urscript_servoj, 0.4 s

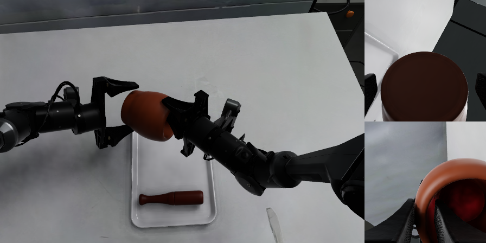R joints 46 109 -37 1 -61 109, 361 1 165, 77 63 -9, -28 21 -94, 20. L joints 2 114 -64 -85 60 14, 399 85 122, 34 -87 -36, 48 -17 86, 99. Camera 17 23 745, 47 -7 -88, -14 -99 0
servoj([0.8110, 1.8957, -0.6449, 0.0089, -1.0641, 1.8995]) # right
rq_move(205) # right
servoj([0.0295, 1.9832, -1.1143, -1.4906, 1.0547, 0.2506]) # left
rq_move(1) # left

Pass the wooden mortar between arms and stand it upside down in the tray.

servoj([0.8108, 1.8952, -0.6449, 0.0076, -1.0615, 1.8968]) # right
rq_move(255) # right
servoj([0.0228, 1.9885, -1.1125, -1.5022, 1.0360, 0.2656]) # left
rq_move(103) # left
